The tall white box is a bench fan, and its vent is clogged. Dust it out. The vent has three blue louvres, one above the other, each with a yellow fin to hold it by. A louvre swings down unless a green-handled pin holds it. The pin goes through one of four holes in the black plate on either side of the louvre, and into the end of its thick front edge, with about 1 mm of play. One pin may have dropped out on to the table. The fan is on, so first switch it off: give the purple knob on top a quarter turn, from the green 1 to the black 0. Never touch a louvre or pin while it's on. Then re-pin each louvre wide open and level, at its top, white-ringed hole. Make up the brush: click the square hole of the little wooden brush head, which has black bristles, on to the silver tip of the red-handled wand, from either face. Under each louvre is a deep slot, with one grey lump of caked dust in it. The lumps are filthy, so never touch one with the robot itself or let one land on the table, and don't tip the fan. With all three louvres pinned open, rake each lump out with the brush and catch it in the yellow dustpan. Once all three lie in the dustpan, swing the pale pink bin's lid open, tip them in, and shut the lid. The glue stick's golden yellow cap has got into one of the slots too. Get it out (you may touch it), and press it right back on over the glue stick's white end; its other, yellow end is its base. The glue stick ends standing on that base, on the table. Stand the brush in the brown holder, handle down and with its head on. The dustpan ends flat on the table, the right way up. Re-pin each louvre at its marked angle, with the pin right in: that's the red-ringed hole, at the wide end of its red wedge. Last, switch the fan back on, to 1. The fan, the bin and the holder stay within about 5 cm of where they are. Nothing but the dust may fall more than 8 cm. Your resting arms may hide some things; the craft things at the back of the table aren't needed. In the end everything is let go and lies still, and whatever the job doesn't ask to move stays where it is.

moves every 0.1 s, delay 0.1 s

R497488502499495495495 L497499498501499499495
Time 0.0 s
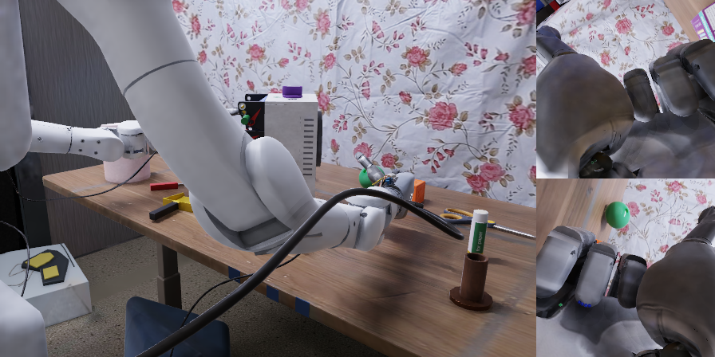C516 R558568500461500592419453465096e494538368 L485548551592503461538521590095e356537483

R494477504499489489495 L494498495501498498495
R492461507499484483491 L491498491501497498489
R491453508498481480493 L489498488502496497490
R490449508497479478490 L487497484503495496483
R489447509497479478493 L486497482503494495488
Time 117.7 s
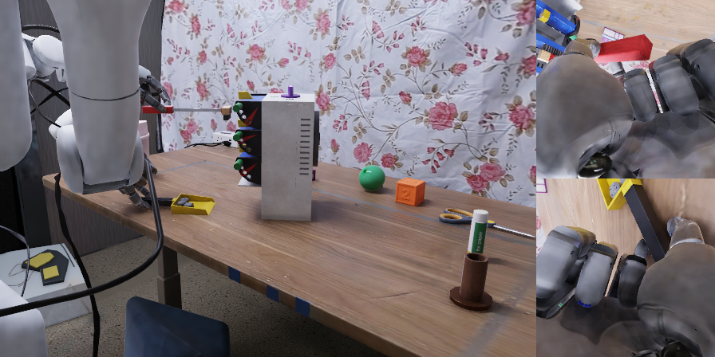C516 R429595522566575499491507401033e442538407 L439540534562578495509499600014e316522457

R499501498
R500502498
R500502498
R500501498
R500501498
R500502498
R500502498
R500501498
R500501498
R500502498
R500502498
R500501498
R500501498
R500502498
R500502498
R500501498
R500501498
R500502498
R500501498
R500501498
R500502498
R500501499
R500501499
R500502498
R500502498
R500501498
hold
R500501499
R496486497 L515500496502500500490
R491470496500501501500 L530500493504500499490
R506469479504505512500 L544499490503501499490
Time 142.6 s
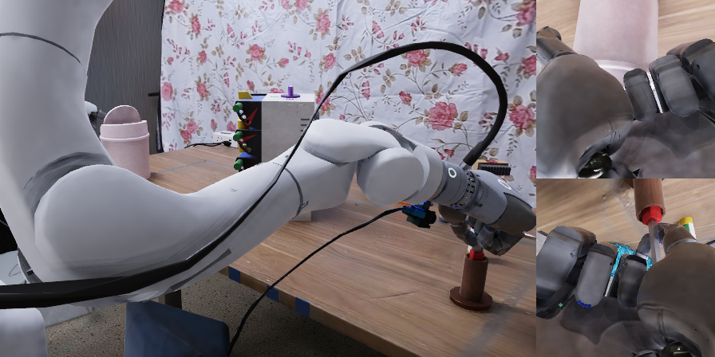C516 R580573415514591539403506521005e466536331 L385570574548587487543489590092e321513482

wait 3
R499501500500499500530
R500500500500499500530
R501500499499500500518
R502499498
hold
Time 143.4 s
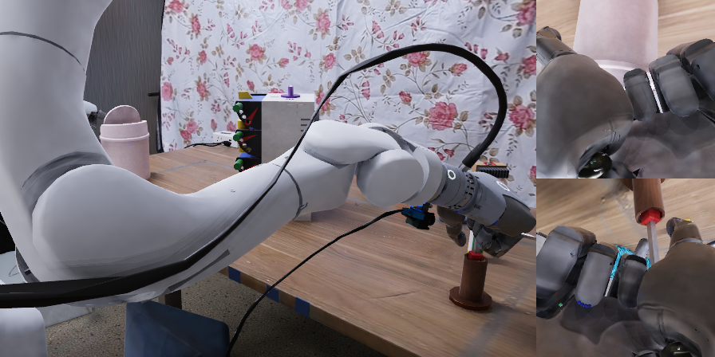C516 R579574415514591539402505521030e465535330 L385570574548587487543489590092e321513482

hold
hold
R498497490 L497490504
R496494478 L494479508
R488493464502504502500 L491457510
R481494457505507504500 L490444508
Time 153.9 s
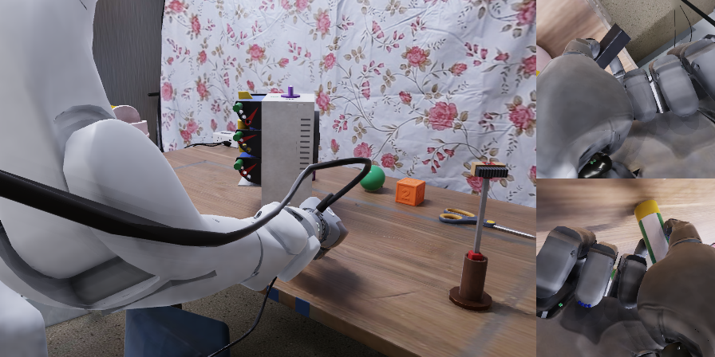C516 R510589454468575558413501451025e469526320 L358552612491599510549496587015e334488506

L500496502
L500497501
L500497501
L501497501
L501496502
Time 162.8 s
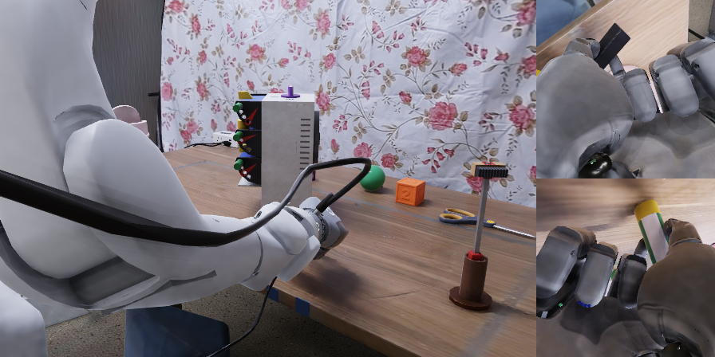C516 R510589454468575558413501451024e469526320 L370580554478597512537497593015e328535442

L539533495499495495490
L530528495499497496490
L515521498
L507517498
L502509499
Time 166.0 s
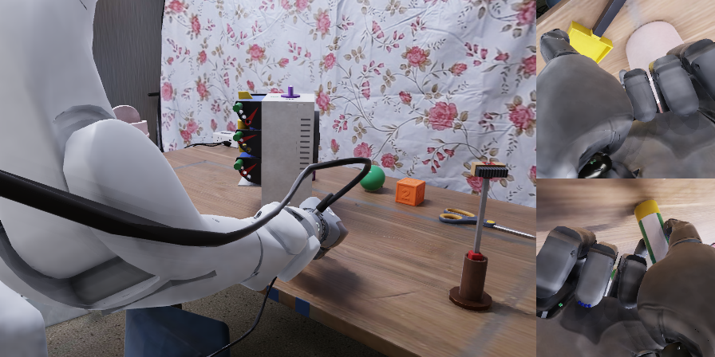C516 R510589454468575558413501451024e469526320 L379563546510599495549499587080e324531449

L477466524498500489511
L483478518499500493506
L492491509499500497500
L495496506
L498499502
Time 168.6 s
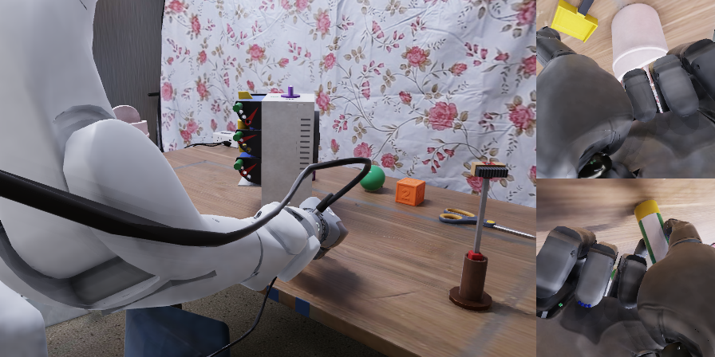C516 R510589454468575558413501451024e469526320 L371549555525596492550494586093e318522461

L515475538499497487500
L523480548497496485500
L530497542495497488500
L531512531495499491500
L524521512496500496500
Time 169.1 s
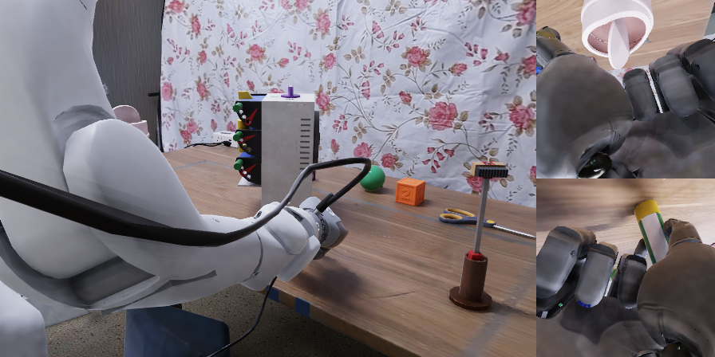C516 R510589454468575558413501451024e469526320 L380541573545589490543488589093e323521474

L516520499
L511519491
L511519488
L512516485
L513511482
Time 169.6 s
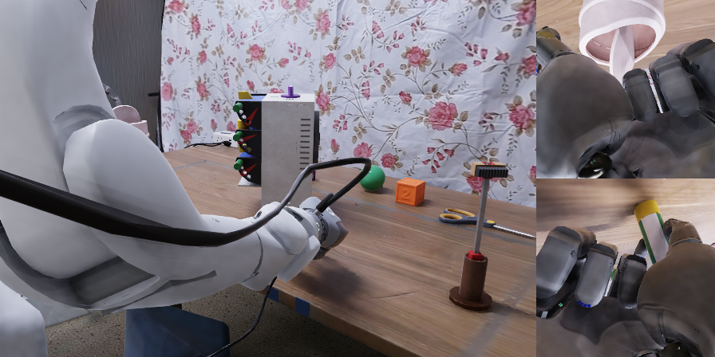C516 R510589454468575558413501451024e469526320 L387550572547587488543489590093e327525474

L514508481
L514508480e496506481
L512507483e496504483
L510509484
L509509487
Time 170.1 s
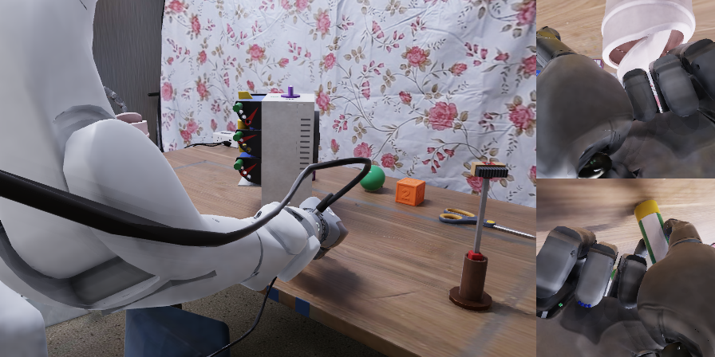C516 R510589454468575558413501451024e469526320 L393553565547587488543489590093e326528467

L508507488
L506507491
L505507492
L504507493
L504507494
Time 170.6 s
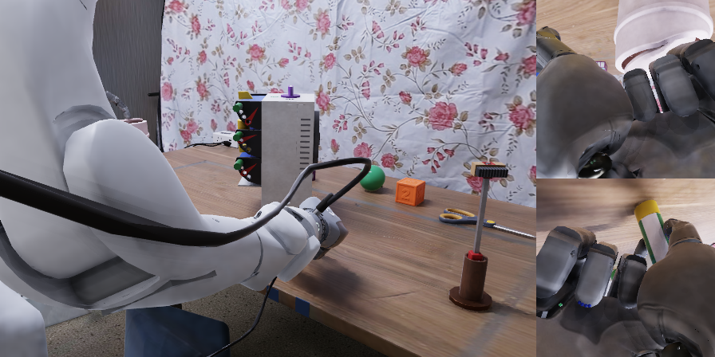C516 R510589454468575558413501451024e469526320 L395555561547587488543489590093e326530463

L504508495
L504508494
L503506495
L502503497
L501502498
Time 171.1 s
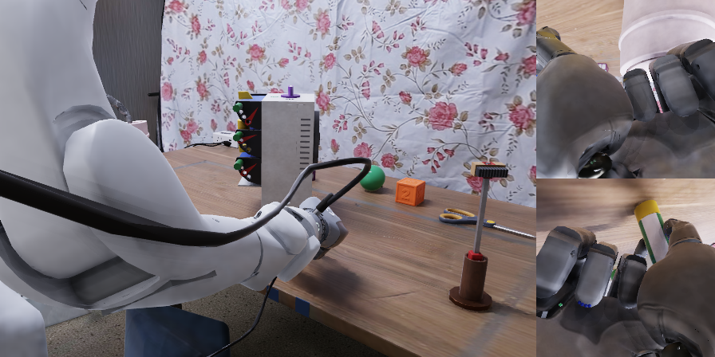C516 R510589454468575558413501451024e469526320 L396557560547587488543490590093e327531462

L501502498
L501502498
L501502498
L501502498
L500502498
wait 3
L499501501
L497501503
L498485503
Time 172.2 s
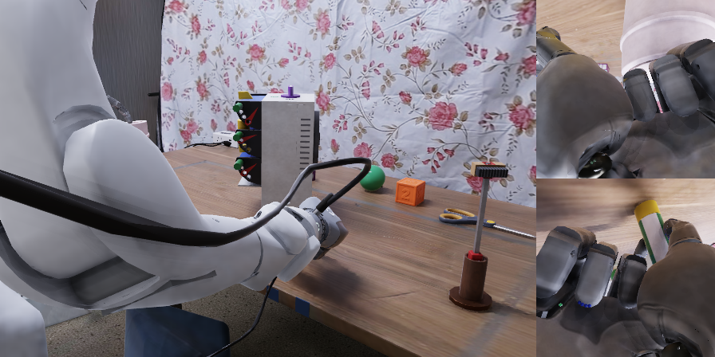C516 R510589454468575558413501451024e469526320 L396558559547587488543489589093e327531461

L500468502499500499500
L521464491498500496490
L540473479495501493490
L555485468493502491485
L558491466493501490489
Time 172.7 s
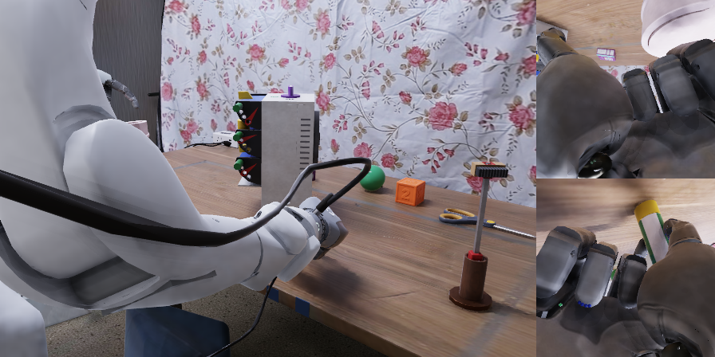C516 R510589454468575558413501451024e469526320 L406546555553583482542492590081e328532460

L560493465494501490485
L560494465494500490489e514512480
L560493464494500489484e515511479
L558495461494500490490
L558495461494499489488
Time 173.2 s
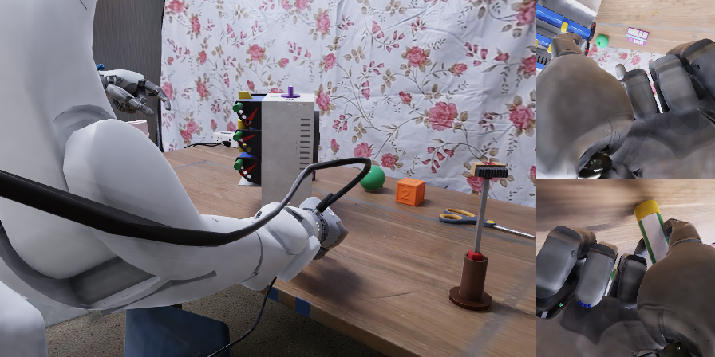C516 R510589454468575558413501451024e469526320 L434543538567570475540494591051e336539449

L559494460494499489493
L558495459494499489500
L558494459494499488500
L555495460494499488500
L552495461495499489500e519503479
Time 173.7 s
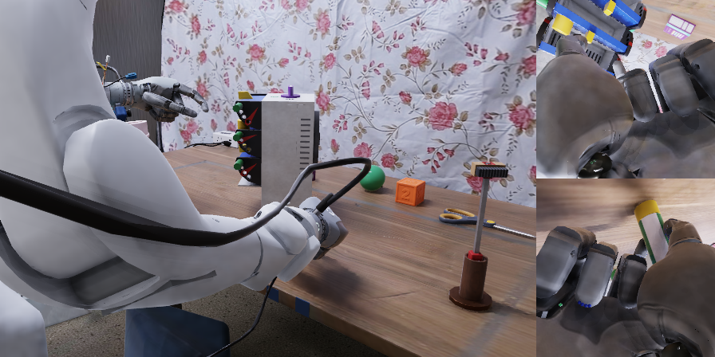C516 R510589454468575558413501451024e469526320 L462541521580554472535495593041e347544436

L539496470496499492500e512501486
L528499477497500495500
L513501490
L505501496
hold
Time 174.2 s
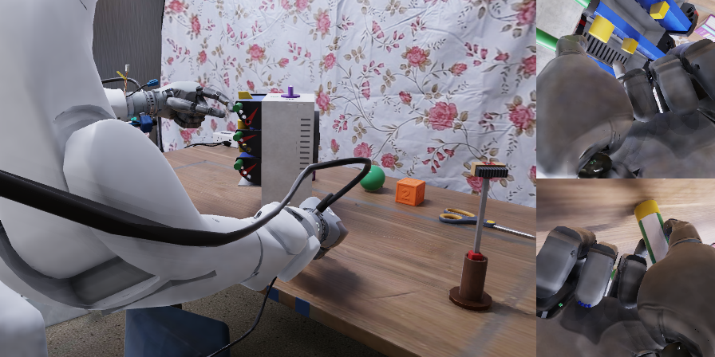C516 R510589454468575558413501451024e469526320 L476539510585544471534496594041e353544430

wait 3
L502502500
L504504500
L506506499
L506505499
L506505499
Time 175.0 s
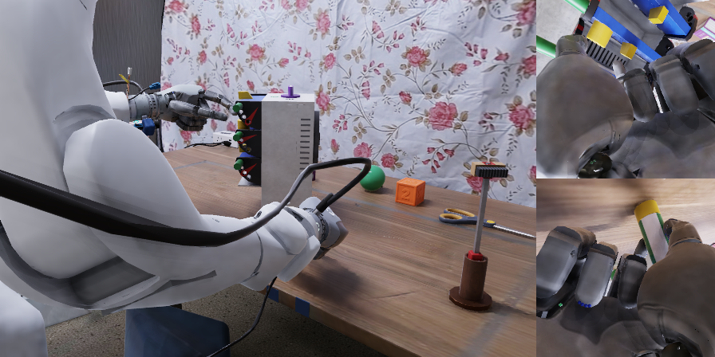C516 R510589454468575558413501451024e469526320 L478541510585544472533497594041e354545430

L506505499
L505503499
L505502498
L506502499
L507503498
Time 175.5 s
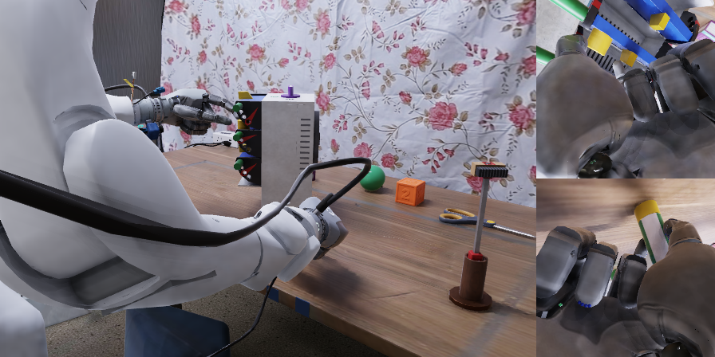C516 R510589454468575558413501451024e469526320 L480543509585544472533497594041e355545430

L507502498
L508501498
L506500499
L506500499
L507501499
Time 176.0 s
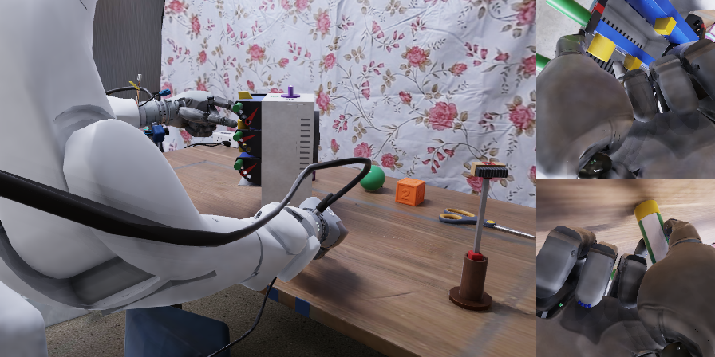C516 R510589454468575558413501451024e469526320 L483544508585544471533496594041e357545431

L507500498
L506500498
L507500499
L505501499
L503500500
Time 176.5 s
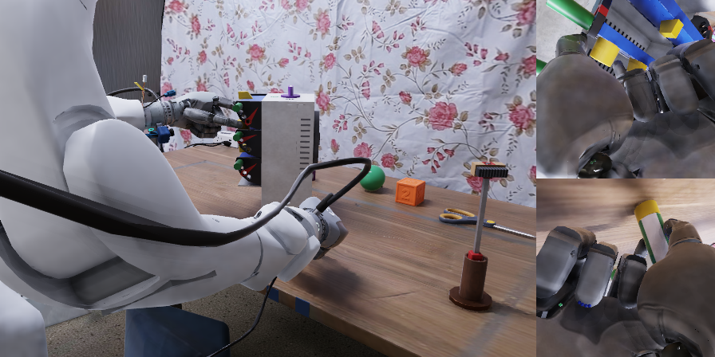C516 R510589454468575558413501451024e469526320 L486544507585544471533496594041e358546431

hold
hold
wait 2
L500500500500500500460
L500500500500500500460
L500500500500500500481
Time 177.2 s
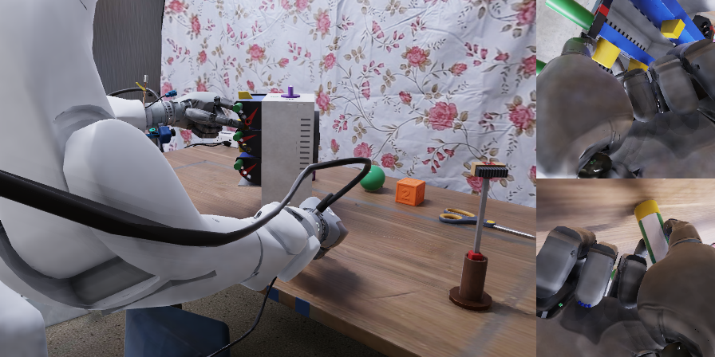C516 R510589454468575558413501451024e469526320 L486544507585544471533496594022e358546431

L500500500500500500481
L500500500500500500481
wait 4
L491498503
L483497506
L465499504
L452501499500502501490
L463510473499505503490
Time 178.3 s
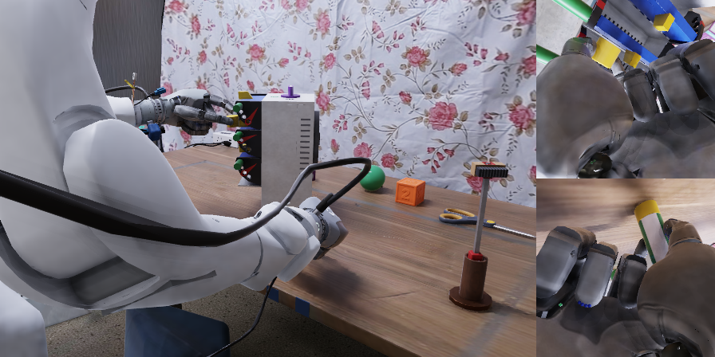C516 R510589454468575558413501451024e469526320 L478543508585543470534497594022e354544429

L480517451499507504490
L494519435498510502490
L500519434499511501490
L509520436499512501490
L517522438499513501490
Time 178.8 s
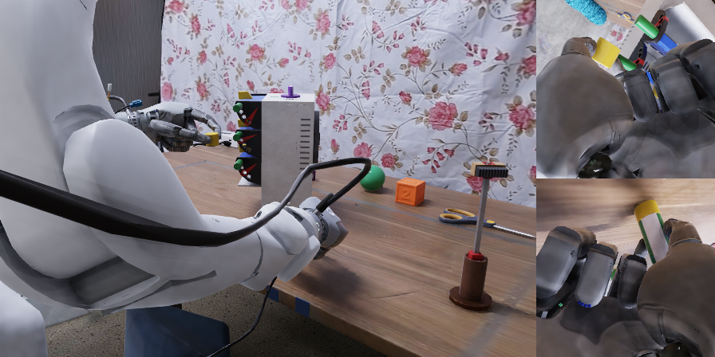C516 R510589454468575558413501451024e469526320 L472550484579545458547498588022e343538421

L530522445499514500490e504507516
L539522451499515500490e515514526
L549520461500517500490
L555519468500518500490
L556517479501517499490
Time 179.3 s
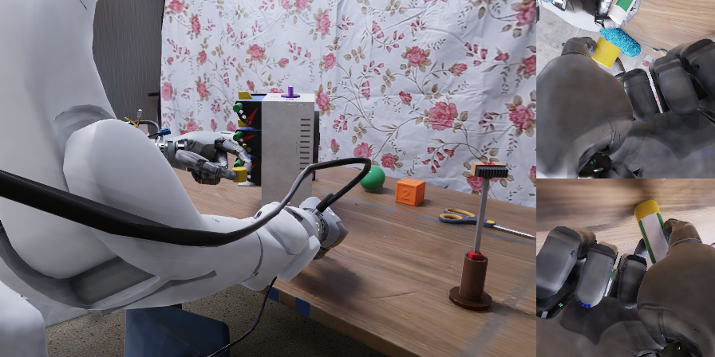C516 R510589454468575558413501451024e469526320 L489561459565545439568500573022e349543429

L556514485501516499490
L543510492501512499490
L531506495500508499490
L515503498500504500490
L505501499
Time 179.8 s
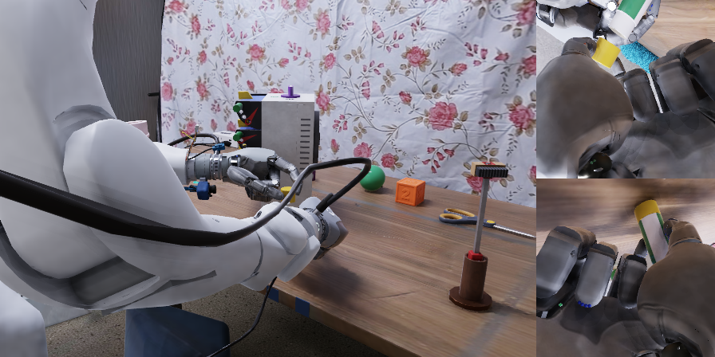C516 R510589454468575558413501451024e469526320 L509567453552545427582499558022e369548446

hold
hold
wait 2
L500502500
L500506500501500501490
R500501500 L500508500502500502490
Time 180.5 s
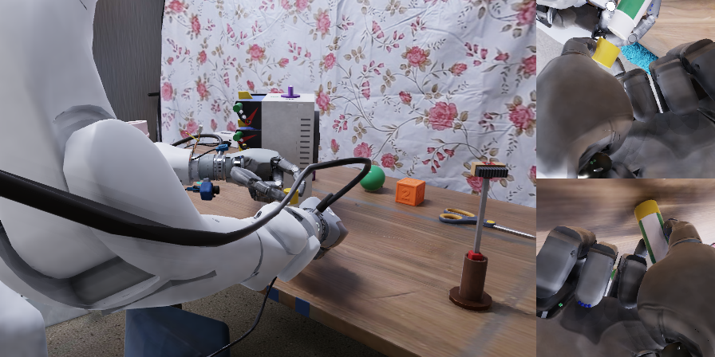C516 R510589454468575558413501451024e469526320 L510568453551545427582499557022e370548447

L500508500
L500508501
L499508501502500501490
L499508500
L499509501
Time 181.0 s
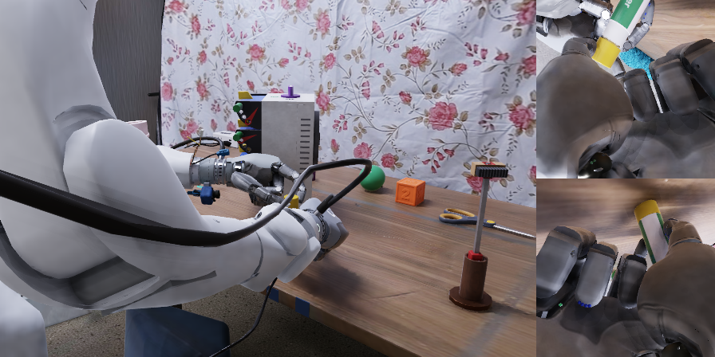C516 R510589454468575558413501451024e469526320 L510571453550548428582499557022e370548447

L500509501
L500508500
R499500501 L500507500
L500507500
L499508500
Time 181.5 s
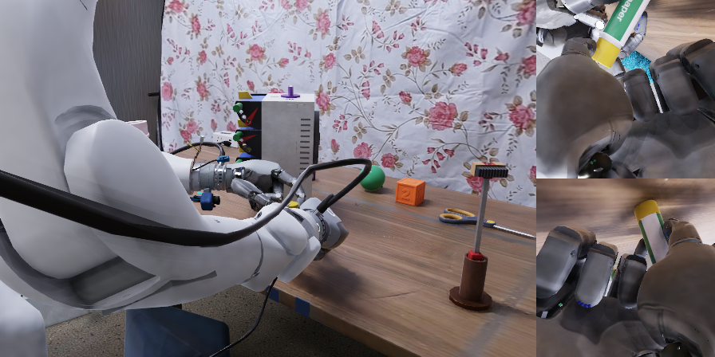C516 R511589454468575558413501451024e470526320 L510574453550548428582499557022e371548448

R499500501 L499510500
L499512500
R498500500 L498514500
R497500500 L498516500
R497500500 L498515500
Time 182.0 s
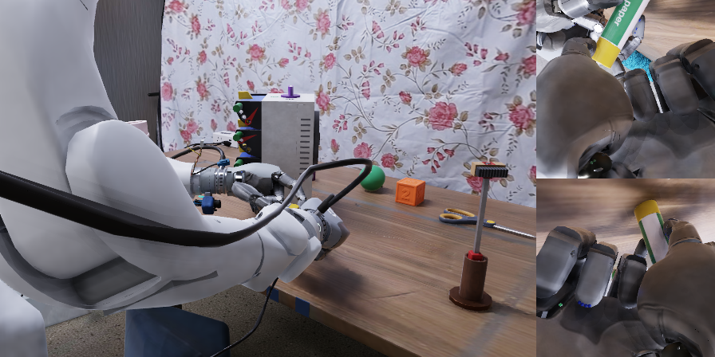C516 R511589454469575558413501451024e470526320 L510576453551547428582497557022e372548449

R497500500 L497516500
R500500500 L500500500500500500490
hold
hold
hold
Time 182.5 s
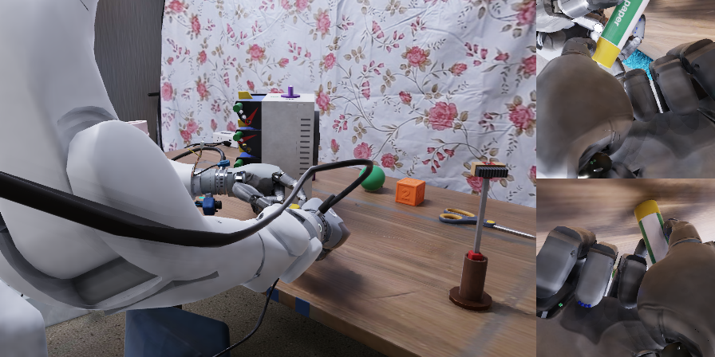C516 R511589454469575558413502451024e470526320 L511576453552546428582496557022e372548450

hold
R501500499 L498498500
L497495500
R502500500 L498495501
R503501499 L499497500
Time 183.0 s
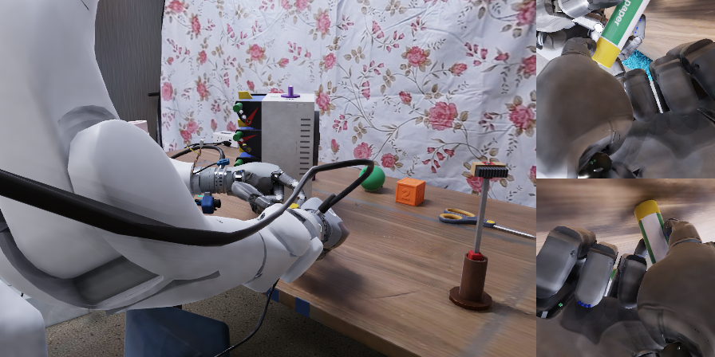C516 R511589454467575558413501450024e470526320 L510575453551547428582497557022e372548449

R504501499 L500498500
R504501499 L500498500
R504502499 L500498500
R504502499 L500497500
R504501499 L500497500
R504502498 L500498500
R504502498 L500498500
R504502498 L500498500
R504502498 L500498500
R504502498 L500498500
R503502499
R503502499
R503501499 L500502499
R502501499 L501505499
R502501499 L501508499
R501501499 L501510499
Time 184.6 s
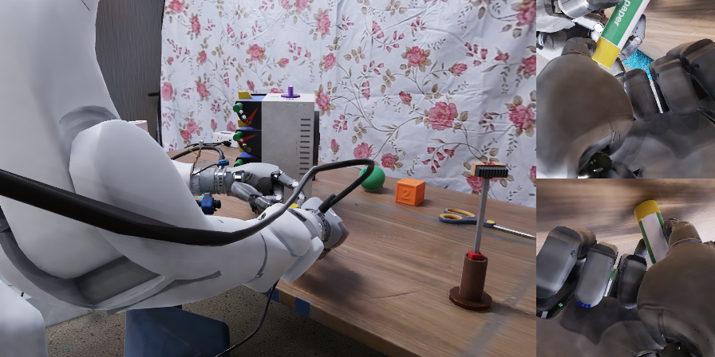C516 R511589454467575558413501450024e470526321 L510576453552546428582496557022e372548450

L501506500
L500502500
L500502500
L500503500
L500503500
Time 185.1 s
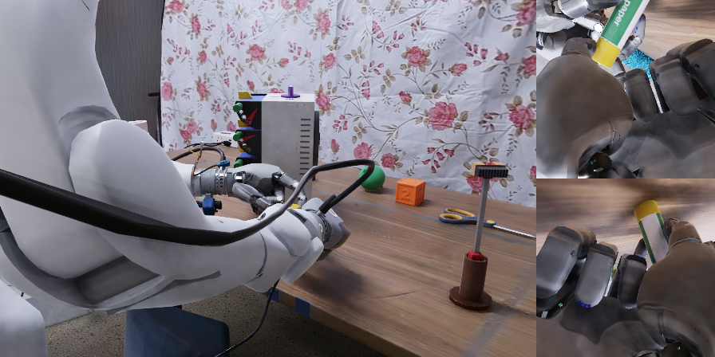C516 R511589454468575558413501450024e470526321 L511576453552546428582496557022e372548450

L500503500
L500503500
L500503500
L500503500
L500502500
L500502500
L500502500
L500502500
L499502500
L499502500
L499502500
L500502501
L500502500
L500502500
L500502501
L499502501
L499502500
L500502500
L500502500
L499502501
L499502501
L500502500
L500502500500500500527
L500502501500500500527
L499502500500500500521
L500498501
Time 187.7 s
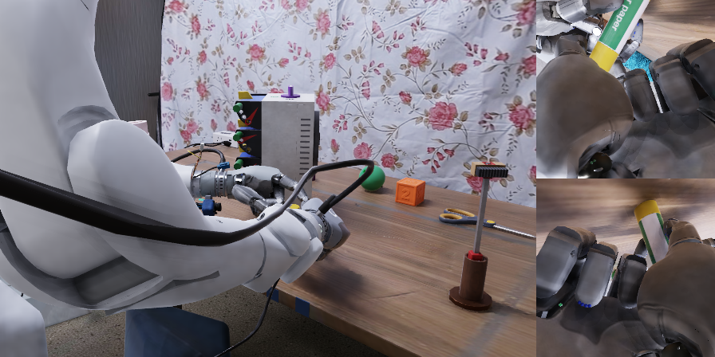C516 R511589454468575558413501450024e470526320 L510577453551547428582497557042e372548450

L500498501
L500498501
L500497501
R500500500500501499526 L501497501
R500500500500501499526 L501497501
R500500500500500500520 L500498501
L500498501
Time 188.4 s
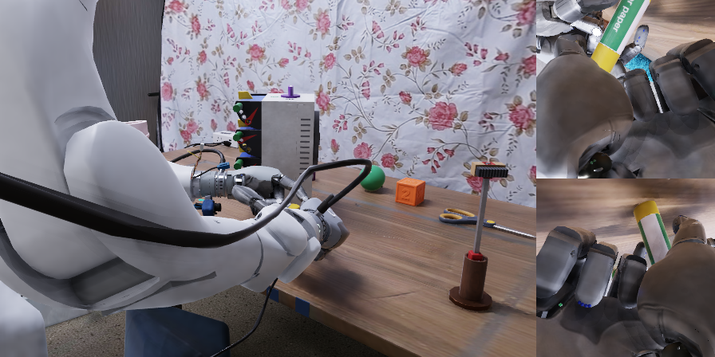C516 R511589454469575558413502451043e469526320 L510577453551547428582497557044e372548449

L500497501
L500497501
L500498501
R507496489 L495483502
R513491479 L490469503
R508486467502505504500 L469467509500491500496
R498481461505510508500 L450476514499484501500
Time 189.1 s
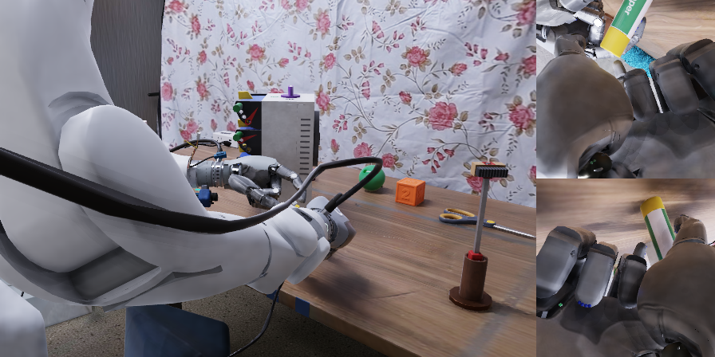C516 R513586449468574559413501452045e468523317 L507570454553547429581497558044e367547446

R479479470508514513494 L438486518499480504495
R466479481509516517494 L439489524501479505500
R457478498510517519493 L445489533501479504495e452475461
R455478509510517519500 L449490539501480505500e462475468
R458477527511516518495 L459491547502480506500
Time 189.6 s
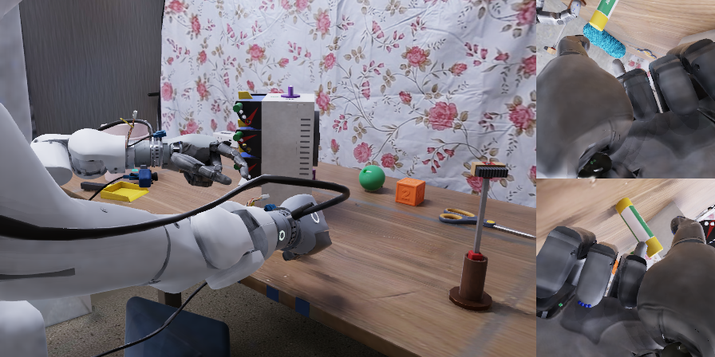C516 R502576441470556577405484474038e448518310 L481563467570552451557501582035e343540425

R463479538512516518500 L468489553503480505500
R473482550511514515500 L482489559502482504500
R481484556510512513500 L493490562502484503500
R487485560510511510500 L504488564503486503500
R488488560509511508500 L510487564503487503500
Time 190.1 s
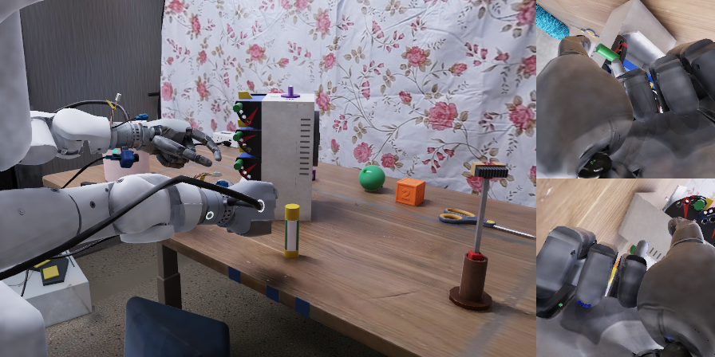C516 R489568461479535591408461494033e429526323 L470562495575561476528503596034e342537418

R492493538505506505500e497520531 L509488540502493500500e519513518
R491493533504507504500 L510490535502494500500e519511519
R496497520502505501500e502510518 L506496523501496501500e513507512
R494496513e509507507 L506493510e508504506
Re516505497 L503496500e502501501
